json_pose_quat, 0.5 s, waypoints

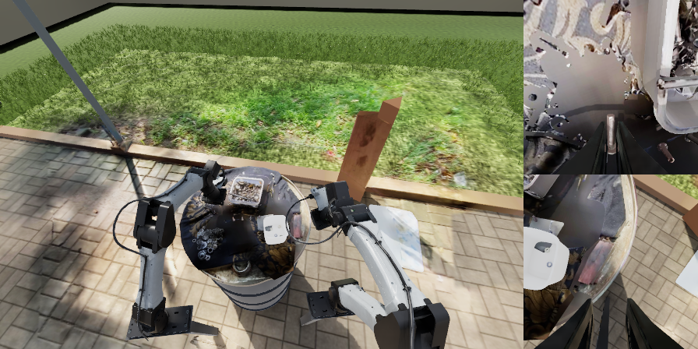R 261 -273 175, 47 14 -87, 29 -96 0, 30. L 440 115 41, 9 -18 -98, -28 -95 15, 12. Camera -84 -56 877, 63 -3 -78, -9 -100 -3
{"right": {"position": [0.261, -0.273, 0.175], "rotation": [0.039, -0.957, -0.140, -0.252], "gripper": 0.030}, "left": {"position": [0.440, 0.115, 0.041], "rotation": [0.084, 0.986, -0.135, 0.057], "gripper": 0.012}}

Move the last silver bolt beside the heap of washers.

{"right": {"position": [0.262, -0.273, 0.175], "gripper": 0.031}, "left": {"position": [0.396, 0.076, 0.149], "rotation": [0.055, 0.820, -0.564, 0.082], "gripper": 0.004}}
